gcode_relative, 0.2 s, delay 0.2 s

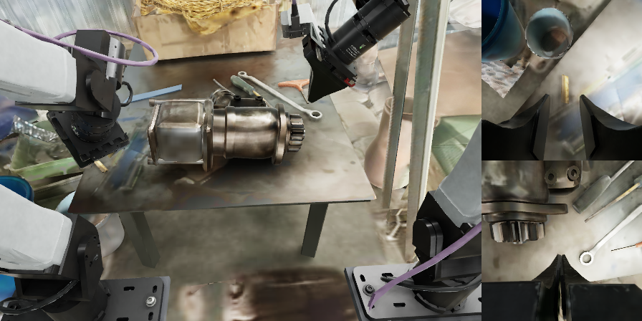R 333 -125 103, 17 63 -76, 99 -8 15, 0. L 264 278 36, 52 48 -71, 66 -75 -2, 36. Camera -181 24 428, 73 -2 -69, -5 -100 -2

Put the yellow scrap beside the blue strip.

T2 G91 G1 X0.1 Y-0.1 Z-1.3 A0.0 B0.1 C0.0 S35.8
